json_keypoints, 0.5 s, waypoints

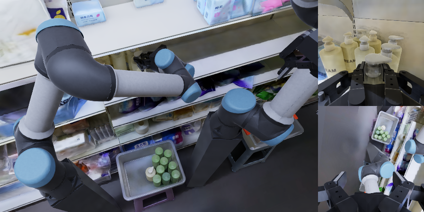R -196 -268 602, 10 -2 -99, 96 27 9, 85. L 414 -96 155, 81 51 -29, 54 -84 -1, 28. Camera -327 66 939, 49 -17 -85, -34 -94 0
{"right": {"points": [-207.8, -265.0, 721.2, -246.0, -281.8, 597.0, -145.3, -253.7, 606.6]}, "left": {"points": [316.9, -157.9, 189.7, 426.7, -116.4, 155.3, 401.1, -76.0, 155.5]}}

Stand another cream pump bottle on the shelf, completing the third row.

{"right": {"points": [-207.7, -265.0, 721.3, -246.0, -281.7, 597.2, -145.3, -253.7, 606.7]}, "left": {"points": [317.0, -157.4, 181.5, 421.2, -106.8, 147.3, 406.9, -84.2, 147.6]}}
